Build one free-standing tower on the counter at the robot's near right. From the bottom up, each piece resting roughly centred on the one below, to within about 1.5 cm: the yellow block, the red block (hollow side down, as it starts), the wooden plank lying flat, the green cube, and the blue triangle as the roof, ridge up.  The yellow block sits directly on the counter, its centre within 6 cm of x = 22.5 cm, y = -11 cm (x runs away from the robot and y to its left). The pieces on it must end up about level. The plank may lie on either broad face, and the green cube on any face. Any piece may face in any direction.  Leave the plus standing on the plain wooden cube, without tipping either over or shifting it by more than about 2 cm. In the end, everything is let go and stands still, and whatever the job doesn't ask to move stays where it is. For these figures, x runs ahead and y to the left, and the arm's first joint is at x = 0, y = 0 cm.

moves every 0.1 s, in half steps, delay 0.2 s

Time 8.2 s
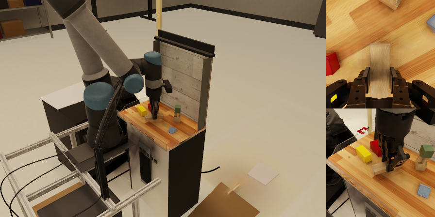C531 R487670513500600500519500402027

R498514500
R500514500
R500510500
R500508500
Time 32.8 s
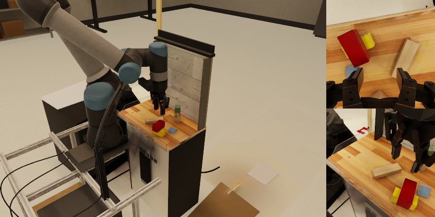C531 R493658504500600500454500589049

R476540535500532500500
R475534531500526502500
R478528524500522502500
R481522520500516502500
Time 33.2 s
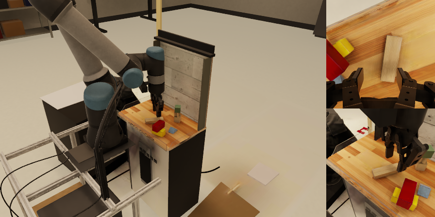C531 R490664511501600500473500596049

R486514513500512500500
R491508506
R494504501
R496504499
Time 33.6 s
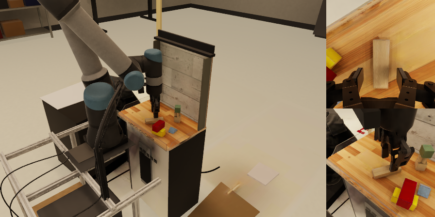C531 R488666514501600500481500598049

R496504499
R496504499
hold
hold
hold
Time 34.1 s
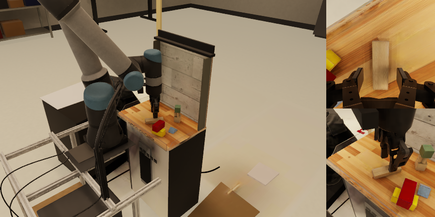C531 R488667513500600500481500598049

hold
R500512500
R500524500
R500528500
R500524500
R500520500
R500520500
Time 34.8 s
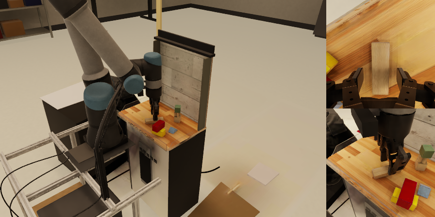C531 R488671513500600500481500598049

R500518500
R500516500
R498512500
R500506500500500500460
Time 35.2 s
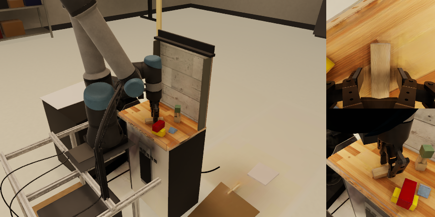C531 R488674513500600500481500598049

R500500500500500500460
R500496500500500500460
R500496500500500500466
R502496502500500500474
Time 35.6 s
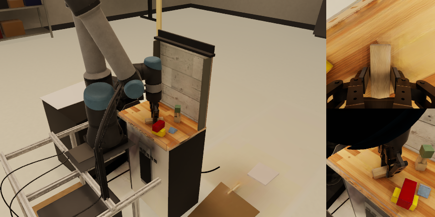C531 R487675513500600500481500598027

R502496502500500500474
R502490502500500500474
R502484500
R504474501
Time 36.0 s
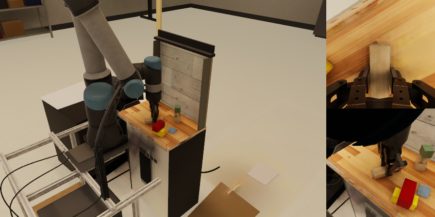C531 R487674513499600500481500598027

R504468501
R506462501
R504462501
R504462501
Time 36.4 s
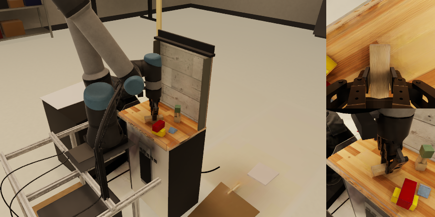C531 R487670513499600500481500598027

R504470501
R504482501
R504492501
R504496501
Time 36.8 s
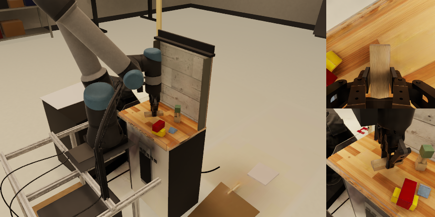C531 R487665513499600500481500598027

R504496501
R504496501
R504496501
R504498501
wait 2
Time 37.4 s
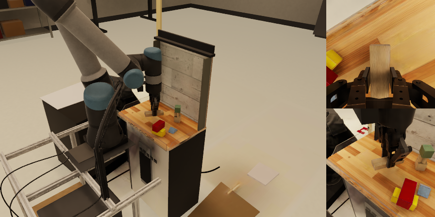C531 R487665514500600500481500598027

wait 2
R506494489500510500490
R519476460500538500490
R532454421500572500490
R533438392500596500490
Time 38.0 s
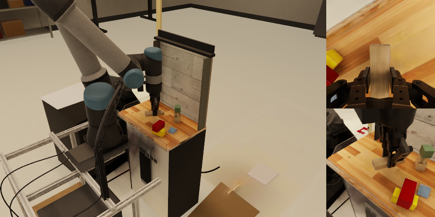C531 R488664512500600500485500599027

R522434386500604500490
R508442401500592498490
R500462433500566498490
R498482468500530498490
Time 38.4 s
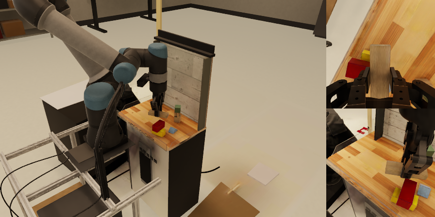C531 R493652492499600500547500588027

R501496492500508500490
hold
hold
hold
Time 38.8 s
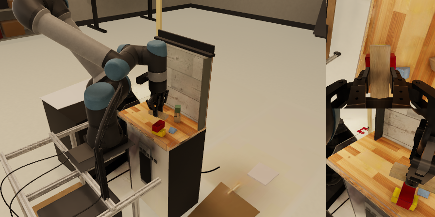C531 R493650489500600500558500582027

hold
R500512498
R500522500
R498530500
R498528500
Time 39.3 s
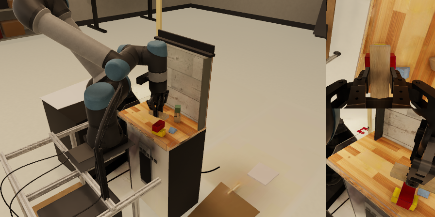C531 R493652488500600500558500582027

R496528501
R496520501
R496518501
R496518501
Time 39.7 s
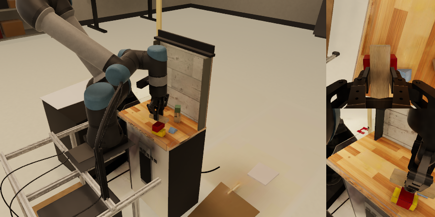C531 R493656488501600500558500582027

R496520501
R496518501
R496512501
R496510501
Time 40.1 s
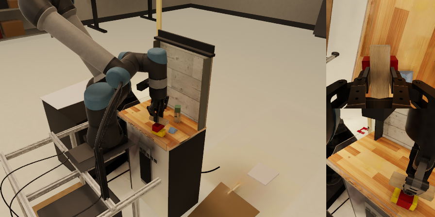C531 R493658488501600500558500582027

R496508501500500502522
R496508501500500502522
R494506501500500502522
R496504501500500502516
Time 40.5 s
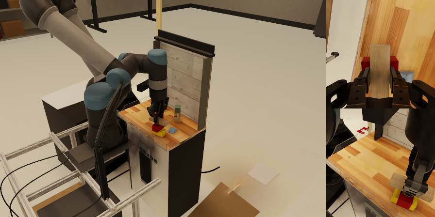C531 R493659488500600500558500581033

R496496501
R496490501
R498478500
R498472500
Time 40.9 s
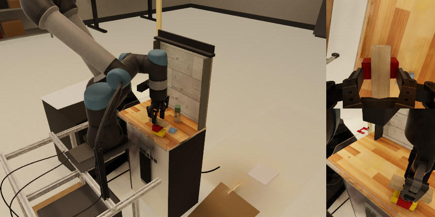C531 R493659488500600500558500581048

R500470500
R500482500
R502494500
hold
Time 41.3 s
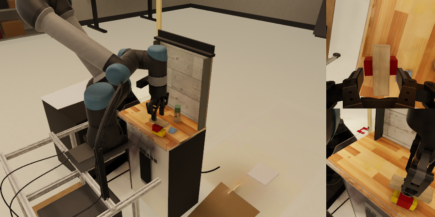C531 R493654489499600500558500581048

hold
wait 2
R509496506499494496500
R539490523494480491500
R573484554490460481500
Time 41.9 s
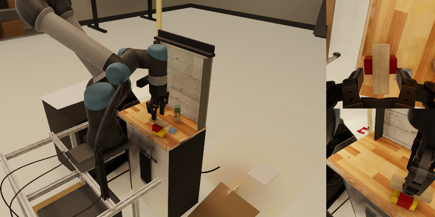C531 R493654489500600500558500582048

R598484592487446476500
R598490620489442474500
R581498627492448477500
R551502598497464484500
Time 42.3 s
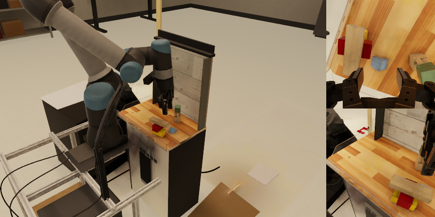C531 R508651502514599495532500595048

R522502551499482492500
R505500513
hold
hold
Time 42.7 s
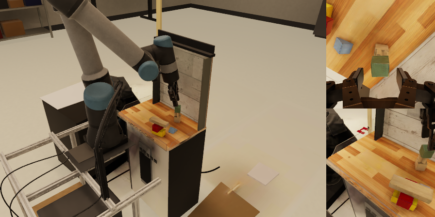C531 R514651515522598496516500599048

hold
R502506500
R502510500500502500500
R504520499
R504524497
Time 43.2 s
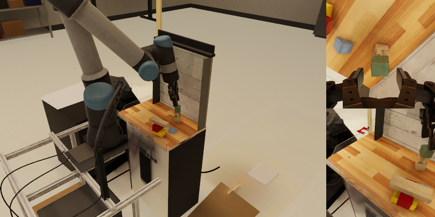C531 R515652515522597496516500599048

R504526497
R502524498
R500516500
R500516498
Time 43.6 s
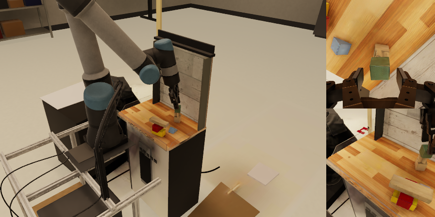C531 R516656515522597496517500599048

R502514498
R500514498
R500512500
R498510500
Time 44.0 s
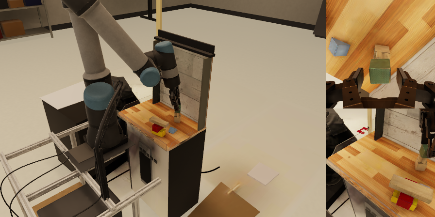C531 R516658514522597496517500599048

R498508500500500500460
R496502499500500500460
R496500499500500500460
R498500498500500502467
